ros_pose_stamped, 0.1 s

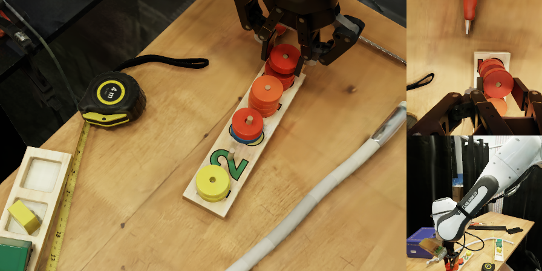R 528 296 67, -1 -1 -100, 97 24 -1, 35. Camera 708 -32 568, -32 34 -89, 73 69 0
pose: {position: {x: 0.5281, y: 0.2963, z: 0.0675}, orientation: {x: -0.618, y: -0.786, z: 0.005, w: 0.002}}
gripper: {position: 0.0352}

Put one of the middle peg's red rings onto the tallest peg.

pose: {position: {x: 0.5284, y: 0.2969, z: 0.0669}, orientation: {x: -0.619, y: -0.786, z: 0.002, w: 0.001}}
gripper: {position: 0.0000}
